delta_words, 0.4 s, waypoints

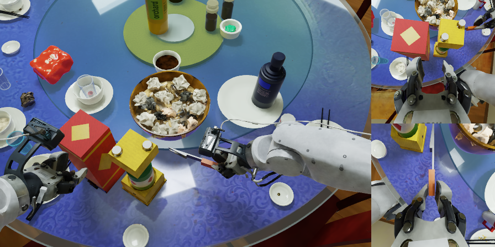R 85 760 329, -56 80 20, 37 3 93, 15. L -242 604 255, 38 68 63, 89 -7 -45, 46. Camera 900, 0 85 52, 100 0 0

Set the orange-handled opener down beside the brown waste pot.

R left 9 down 52 away 20 tipaway 1 ccw 6 tipleft 1 close 15 L right 18 up 13 away 11 tipnear 8 ccw 1 tipleft 5 close 1
